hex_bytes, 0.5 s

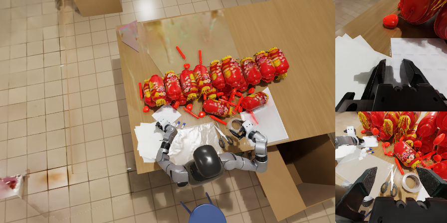R 417 1112 254, -52 60 60, 77 4 63, 82. L -55 1329 342, -53 64 56, 73 1 68, 39. Camera 1346, 0 95 30, 100 0 0

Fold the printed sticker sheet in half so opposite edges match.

80080080080080080000081D8018248048307E18BD
